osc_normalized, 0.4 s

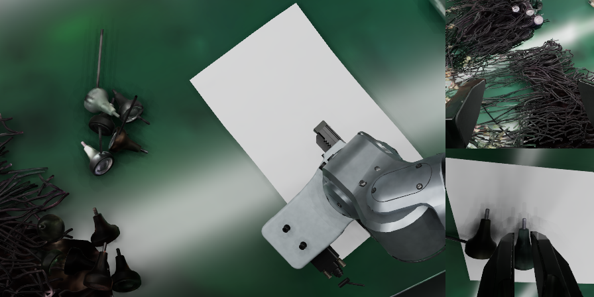R 173 -186 23, 3 -8 -100, 91 41 0, 12. L 221 288 191, 77 -29 -57, -34 -94 2, 82. Camera 150 -43 717, 13 -6 -99, -30 -95 2

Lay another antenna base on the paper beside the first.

[-0.001, -0.003, 0.000, 0.000, 0.000, 0.000, 1.00, 0.000, 0.000, 0.000, 0.000, 0.000, 0.000, -1.00]
